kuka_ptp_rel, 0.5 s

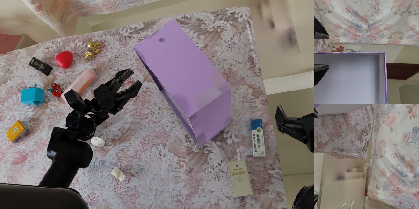R joints 22 -10 -23 -153 13 72 50, 359 -328 272, 79 21 -57, 27 -96 1, 107. L joints 2 19 -16 -78 23 -23 -41, 463 104 173, 63 -77 9, -78 -63 2, 43. Camera 155 -198 890, 29 28 -91, 8 -96 -27

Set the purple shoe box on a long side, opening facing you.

L: PTP_REL {A1 -2.35, A2 -0.35, A3 -2.18, A4 3.93, A5 0.87, A6 -3.06, A7 -0.31}
L: GRIP(42.1)
